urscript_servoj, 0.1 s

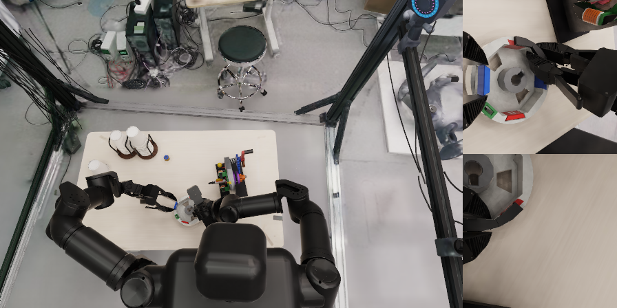R joints 121 -171 -78 -98 -107 16 -67, 320 146 18, 42 26 -87, 52 -86 0, 14. L joints 77 122 17 -83 43 -41 -37, 305 268 54, -17 -69 -71, -97 24 1, 35. Camera 48 -5 1288, 38 0 -93, 0 -100 -1
servoj([2.1142, -2.9801, -1.3530, -1.7142, -1.8672, 0.2711, -1.1638]) # right
rq_move(217) # right
servoj([1.3404, 2.1287, 0.2993, -1.4518, 0.7509, -0.7196, -0.6435]) # left
rq_move(162) # left

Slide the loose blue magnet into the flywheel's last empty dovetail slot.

rq_move(255) # right
servoj([1.3429, 2.1316, 0.2995, -1.4573, 0.7391, -0.7060, -0.6219]) # left
rq_move(255) # left
